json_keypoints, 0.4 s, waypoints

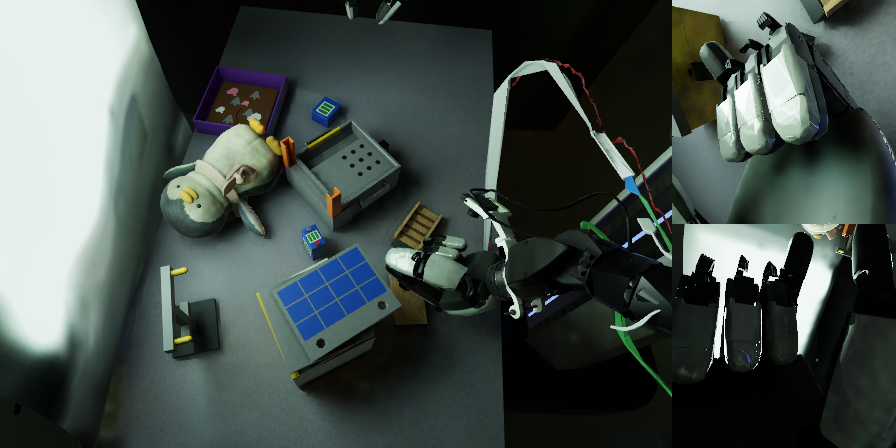R 418 -301 168, 8 77 -63, -96 -11 -26, 34, tips 41 102 69, 45 43 74, 24 75 5, 38 73 -10, 51 70 -25. L 381 150 112, 99 12 -11, -9 -11 -99, 40, tips 34 -102 76, 36 -36 79, 22 -73 12, 37 -72 -1, 51 -71 -14. Camera 461 380 678, 1 -46 -89, -100 -2 0
{"right": {"points": [409.0, -393.6, 243.5, 444.4, -297.6, 175.2, 392.2, -303.7, 161.1], "thumb": [41.0, 102.2, 69.0], "index": [45.2, 42.9, 74.4], "middle": [24.1, 75.0, 4.9], "ring": [38.1, 72.6, -9.8], "little": [50.8, 69.5, -25.3]}, "left": {"points": [262.6, 136.4, 124.6, 378.3, 147.2, 82.3, 383.9, 153.5, 141.5], "thumb": [34.2, -101.6, 75.9], "index": [36.4, -36.3, 78.8], "middle": [21.9, -72.9, 12.2], "ring": [37.0, -72.0, -0.6], "little": [51.4, -70.6, -13.7]}}

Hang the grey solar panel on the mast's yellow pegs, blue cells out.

{"right": {"points": [409.3, -393.6, 243.6, 447.7, -297.3, 176.1, 389.4, -304.1, 160.5], "thumb": [41.0, 101.8, 69.0], "index": [45.2, 43.3, 74.3]}, "left": {"points": [263.2, 136.2, 119.7, 379.5, 149.5, 80.4, 384.3, 152.1, 138.1], "thumb": [34.2, -101.1, 75.9], "index": [36.5, -36.8, 78.6]}}
